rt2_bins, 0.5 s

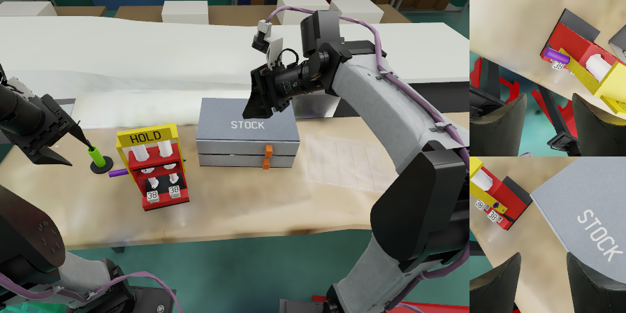R 384 -21 258, 30 79 -53, 86 -47 -21, 48. L 234 336 240, 37 -3 -93, 73 -61 31, 49. Camera -69 -6 628, 64 3 -77, 7 -100 2

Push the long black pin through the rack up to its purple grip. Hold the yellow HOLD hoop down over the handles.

0 128 128 128 129 128 129 109 126 134 149 161 123 63 109
